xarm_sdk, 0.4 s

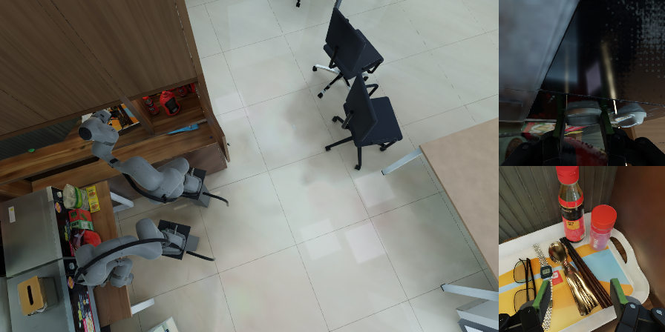R 374 -451 602, 21 -71 -67, -96 -29 0, 74. L 461 485 141, 95 -10 31, -26 37 89, 46. Camera -619 173 2121, 6 -29 -95, -98 -21 0
right.set_servo_cartesian([373.5, -450.9, 602.0, 179.7, -47.7, -73.0])
right.set_gripper_position(689)
left.set_servo_cartesian([461.3, 485.4, 140.6, 70.7, 18.9, 77.7])
left.set_gripper_position(427)

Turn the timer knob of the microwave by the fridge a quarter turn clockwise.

right.set_servo_cartesian([373.6, -450.8, 601.9, 179.7, -47.7, -73.0])
right.set_gripper_position(690)
left.set_servo_cartesian([458.7, 485.3, 141.6, 76.5, 14.3, 78.0])
left.set_gripper_position(49)
